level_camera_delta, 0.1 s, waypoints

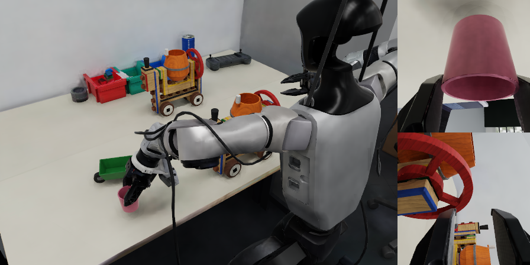R 238 416 826, -96 7 -29, -11 -98 15, 26. L -167 553 554, -49 87 -11, 24 1 -97, 47. Camera 625, 0 57 82, 100 0 0

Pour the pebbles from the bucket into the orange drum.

R500501500500500500500 L498500498499500501455
